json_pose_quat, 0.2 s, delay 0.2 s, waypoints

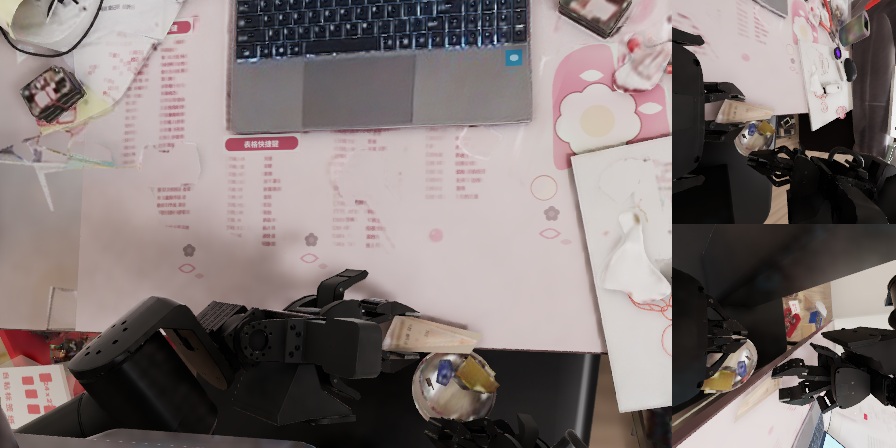R -5 -113 -3, 26 79 -56, 95 -31 0, 4. L 101 -73 33, -1 -64 -77, -100 5 -2, 38. Camera 153 -203 853, 8 25 -97, 2 -97 -25
{"right": {"position": [-0.005, -0.113, -0.003], "rotation": [0.275, -0.715, -0.519, -0.380], "gripper": 0.004}, "left": {"position": [0.101, -0.073, 0.033], "rotation": [0.240, 0.647, -0.682, 0.242], "gripper": 0.038}}

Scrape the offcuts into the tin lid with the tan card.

{"right": {"position": [-0.006, -0.112, -0.002], "rotation": [0.276, -0.714, -0.523, -0.376], "gripper": 0.000}, "left": {"position": [0.103, -0.077, 0.038], "rotation": [0.241, 0.648, -0.678, 0.250], "gripper": 0.033}}
